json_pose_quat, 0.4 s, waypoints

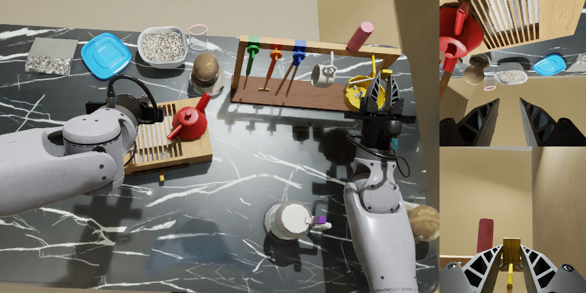R 522 -356 261, 93 -5 37, -5 -100 0, 19. L 472 159 231, 72 -4 -70, 5 100 -1, 25. Camera 164 3 854, 30 -3 -95, 3 -100 4
{"right": {"position": [0.522, -0.356, 0.261], "rotation": [0.022, 0.559, -0.014, 0.829], "gripper": 0.019}, "left": {"position": [0.472, 0.159, 0.231], "rotation": [0.389, 0.022, 0.921, -0.013], "gripper": 0.025}}

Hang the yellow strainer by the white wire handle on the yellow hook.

{"right": {"position": [0.534, -0.358, 0.254], "rotation": [0.022, 0.570, -0.013, 0.821], "gripper": 0.007}}
